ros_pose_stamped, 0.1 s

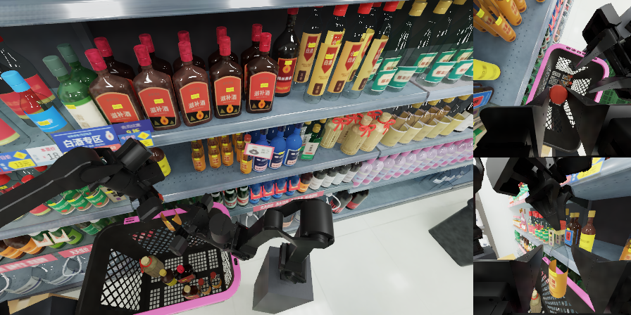R 201 -61 162, 62 79 0, 79 -62 0, 45. L 247 -16 193, 13 -33 -93, -93 -38 0, 22. Camera -104 -198 736, 64 -13 -75, -20 -98 0
right_pose: {position: {x: 0.2011, y: -0.0607, z: 0.1622}, orientation: {x: -0.636, y: -0.309, z: -0.635, w: 0.310}}
right_gripper: {position: 0.0450}
left_pose: {position: {x: 0.2470, y: -0.0160, z: 0.1930}, orientation: {x: 0.816, y: -0.549, z: 0.151, w: 0.102}}
left_gripper: {position: 0.0220}

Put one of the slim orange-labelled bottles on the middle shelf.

right_pose: {position: {x: 0.2157, y: -0.0459, z: 0.1634}, orientation: {x: -0.636, y: -0.307, z: -0.636, w: 0.311}}
right_gripper: {position: 0.0456}
left_pose: {position: {x: 0.2469, y: -0.0160, z: 0.1934}, orientation: {x: 0.816, y: -0.549, z: 0.151, w: 0.103}}
left_gripper: {position: 0.0000}
